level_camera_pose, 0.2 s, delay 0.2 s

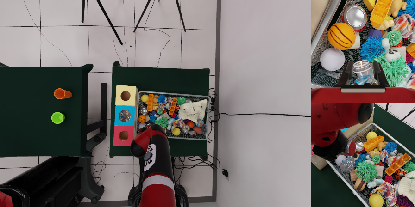R -24 916 -145, 16 95 27, 88 -27 40, 33. Camera 1036, 2 100 0, 100 -2 0
R494729214516595527588473540033

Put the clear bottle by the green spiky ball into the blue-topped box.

R497724214503592539590480538026
